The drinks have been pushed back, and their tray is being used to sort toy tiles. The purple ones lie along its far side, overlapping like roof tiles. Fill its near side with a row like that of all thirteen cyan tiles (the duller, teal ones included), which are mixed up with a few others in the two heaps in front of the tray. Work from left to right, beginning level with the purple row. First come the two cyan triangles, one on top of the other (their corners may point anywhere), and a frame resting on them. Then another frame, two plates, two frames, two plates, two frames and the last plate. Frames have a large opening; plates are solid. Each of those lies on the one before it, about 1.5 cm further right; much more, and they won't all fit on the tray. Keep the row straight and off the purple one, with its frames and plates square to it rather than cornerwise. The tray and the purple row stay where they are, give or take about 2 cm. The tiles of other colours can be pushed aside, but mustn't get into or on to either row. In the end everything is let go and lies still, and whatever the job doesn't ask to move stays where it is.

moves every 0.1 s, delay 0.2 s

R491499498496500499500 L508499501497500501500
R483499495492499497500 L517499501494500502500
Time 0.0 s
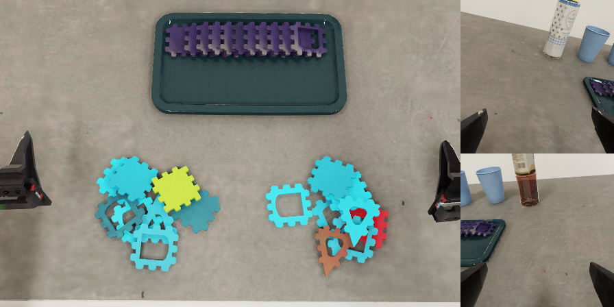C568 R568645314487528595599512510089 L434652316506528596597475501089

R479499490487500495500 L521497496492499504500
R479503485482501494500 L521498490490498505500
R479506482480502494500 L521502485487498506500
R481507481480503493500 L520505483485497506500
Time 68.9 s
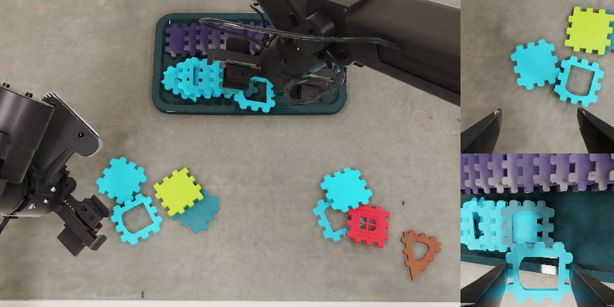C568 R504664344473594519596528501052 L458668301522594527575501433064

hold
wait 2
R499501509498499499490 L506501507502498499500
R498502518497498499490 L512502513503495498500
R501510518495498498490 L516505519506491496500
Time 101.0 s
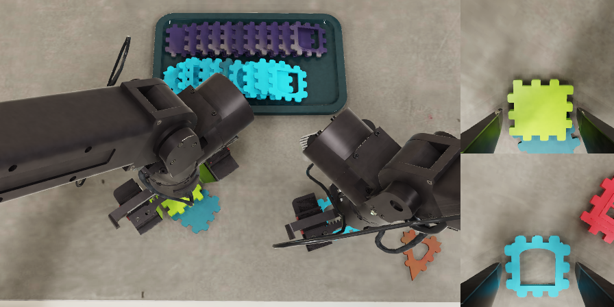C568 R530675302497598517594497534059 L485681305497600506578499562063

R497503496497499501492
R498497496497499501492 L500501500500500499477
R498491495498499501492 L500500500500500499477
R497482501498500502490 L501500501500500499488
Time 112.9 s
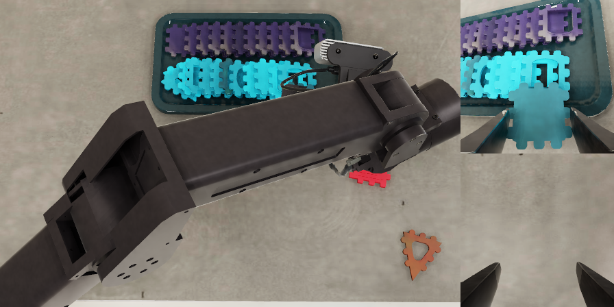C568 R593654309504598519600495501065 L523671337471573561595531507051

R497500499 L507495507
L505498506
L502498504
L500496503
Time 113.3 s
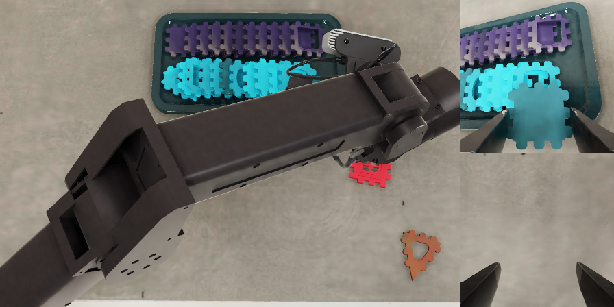C568 R592654309503598519600496501065 L526671340474573563595531504051

L500496502
L500496502
L500496502
L500496502
L500497502
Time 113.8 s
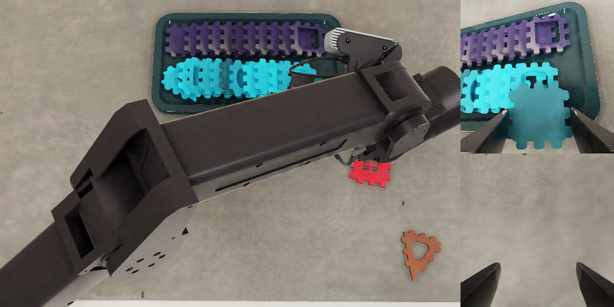C568 R592654308503598519600497501065 L526671340474573563595531504051

L499497501
L499498501
hold
hold
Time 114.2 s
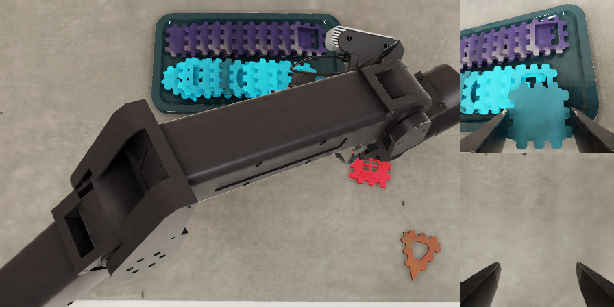C568 R592654308503598519600497501065 L526670340474573563595531504051

hold
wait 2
L501501510501500501490
L501502519502500502490
L501510521503500503490
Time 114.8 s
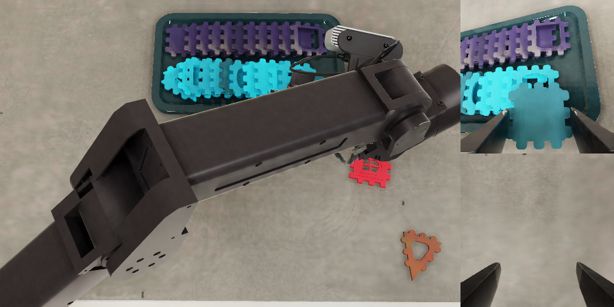C568 R592654308503598519600497501065 L526670341474573564595531504051

L499518520503500503490
L501517511
L503512504
L503508500
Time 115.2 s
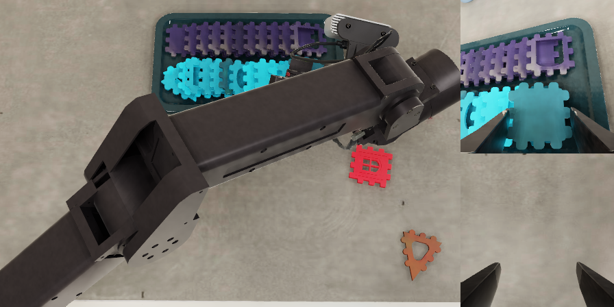C568 R592654308503598519600497501065 L525675349471570565594534506051

L502507499
L502505499
L502504499
L502503500500500500515
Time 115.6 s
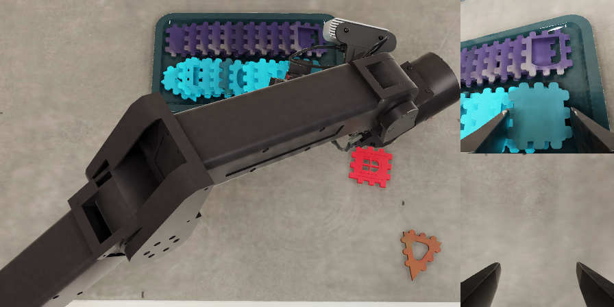C568 R592654308503598519600497501065 L525676349471569566594534505051

L502502499500500500515
L502502499500500500513
L502501499
L501498499
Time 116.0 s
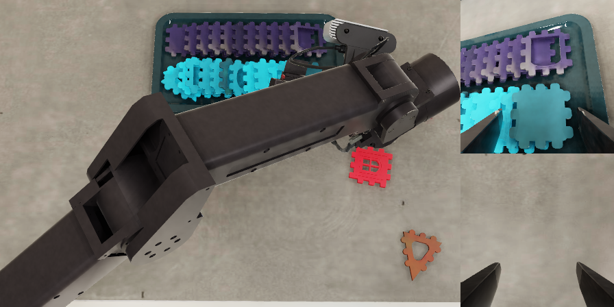C568 R592654308503598519600497501065 L525676349471569566594534506065

L501495499
L501489500
L501485500
L497481496496499498500
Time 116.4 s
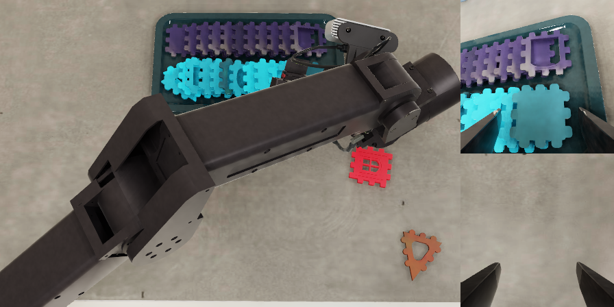C568 R592654308503598519600497501065 L526675349471569566594534506065

L493477492493499497500
L491474488488498493500
L490473487485497490500
L487476486483497489500
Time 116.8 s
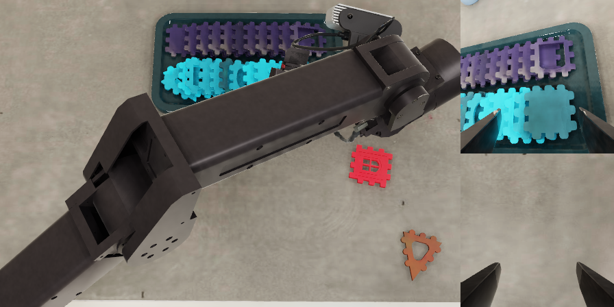C568 R592654308503598519600497501065 L525667346473574561595532504065

L486477485483497489500
L486478483483497489500
L486479482482497489500
L485481480482497489500
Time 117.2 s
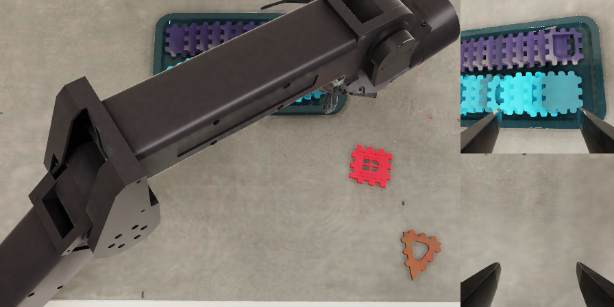C568 R592654308503598519600497501065 L520658341482588544598519504065

L485481479482498489500
L489486484487499492500
L494493488492499496500
L495498491495500498500
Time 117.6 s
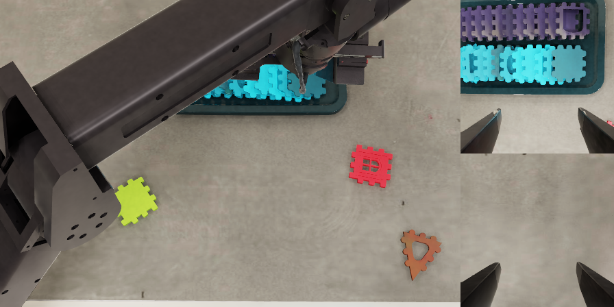C568 R592654308503598519600497501065 L515651334492596526600507505065

L495498491495500497500
L496495493496500496500
L499495495497500496500
L500496498
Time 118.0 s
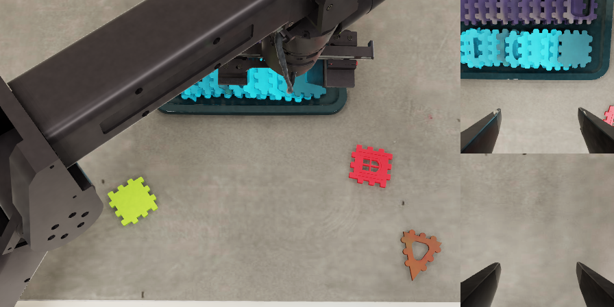C568 R592654308503598519600497501065 L513651330493598520600506505065

L501498499
L501498499
L501497499
L501497499
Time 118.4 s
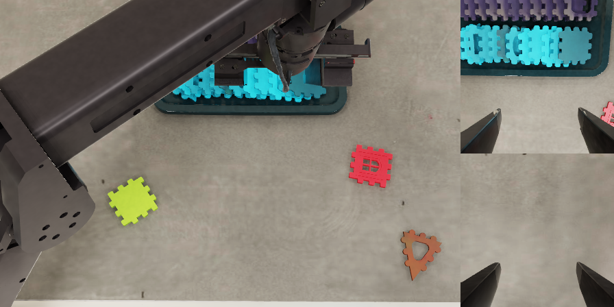C568 R592654308503598519600497501065 L513651330494598519600505505065

L501498499
hold
hold
hold
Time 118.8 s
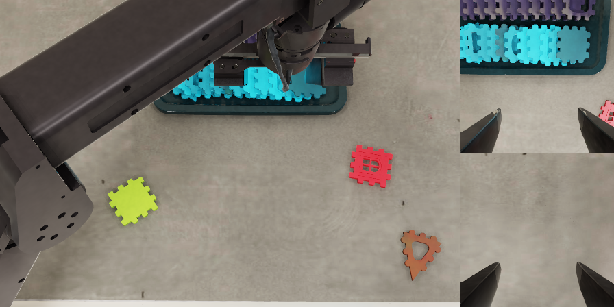C568 R592654308503598519600497501065 L513650330496598519600503505065

hold
hold
hold
hold
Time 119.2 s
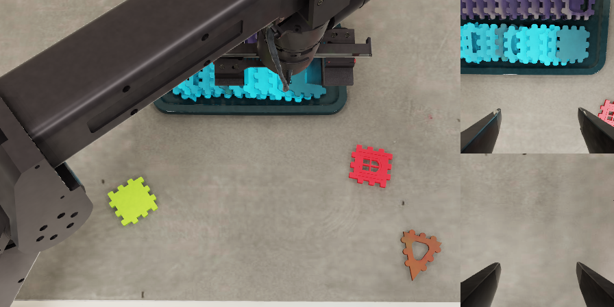C568 R592654308503598519600497501065 L513650330496598518600503505065

hold
hold
hold
hold
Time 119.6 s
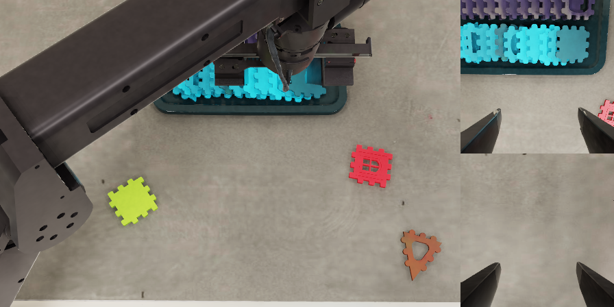C568 R592654308503598519600497501065 L513650330496598518600503505065

hold
hold
hold
hold
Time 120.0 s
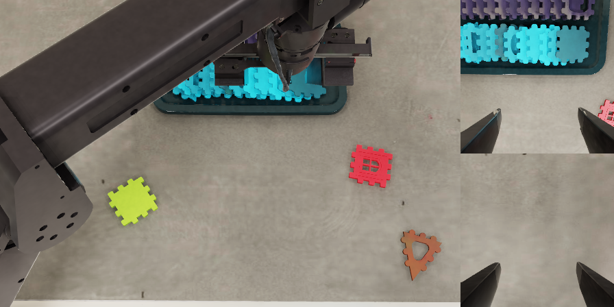C568 R592654308503598519600497501065 L513650330496598518600503505065

done
